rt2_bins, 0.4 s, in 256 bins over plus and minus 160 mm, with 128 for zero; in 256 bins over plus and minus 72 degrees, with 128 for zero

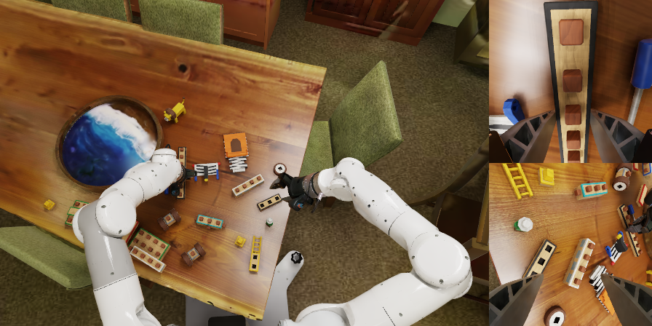R 434 -160 171, 16 56 -81, 47 68 57, 58. L 575 201 17, 26 -1 -97, 1 100 0, 31. Camera 55 -39 1285, 41 -1 -91, -4 -100 -1

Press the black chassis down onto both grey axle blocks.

0 128 128 128 128 128 128 75 128 128 142 128 128 127 197
